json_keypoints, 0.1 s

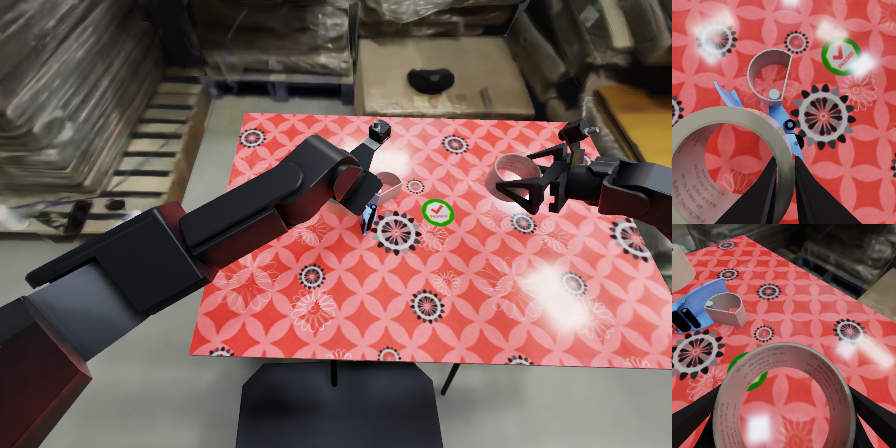R 562 -323 141, 60 60 -53, 70 -71 0, 82. L 531 -36 128, 34 -40 -85, -71 -70 5, 14. Base. Camera 214 27 576, 49 -3 -87, -2 -100 2
{"right": {"points": [490.2, -394.7, 203.8, 526.4, -286.4, 140.8, 598.3, -358.8, 140.3]}, "left": {"points": [491.0, 11.4, 230.2, 519.4, -48.1, 128.5, 543.2, -24.5, 126.9]}, "base": [0.0, 0.0, 0.000]}

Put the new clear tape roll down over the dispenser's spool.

{"right": {"points": [490.0, -394.5, 203.9, 540.7, -300.8, 140.8, 583.6, -344.0, 140.5]}, "left": {"points": [501.1, 1.6, 229.1, 531.3, -57.7, 128.8, 546.5, -44.7, 127.7]}}
